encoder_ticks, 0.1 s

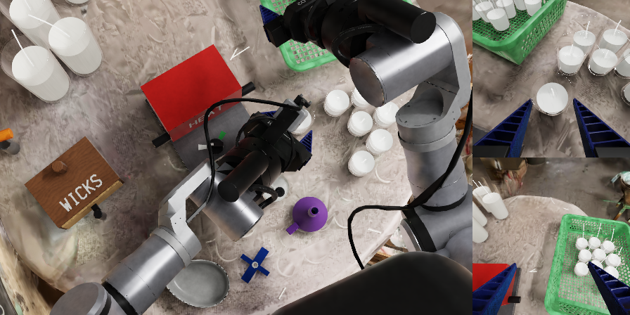R joints -28 -11 -9 -115 -15 81 -93, 536 -222 254, 80 13 -59, 16 -99 0, 103. L joints -49 13 -69 -68 34 22 82, 383 -183 41, 35 -72 -61, -90 -43 0, 60. Camera 184 30 1044, 18 -8 -98, -41 -91 0
1728,1923,1950,744,1878,2972,990,103,1492,2196,1268,1279,2438,2296,2979,60

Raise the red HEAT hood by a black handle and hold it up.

1728,1923,1950,744,1878,2972,990,103,1516,2246,1297,1166,2407,2361,2954,61
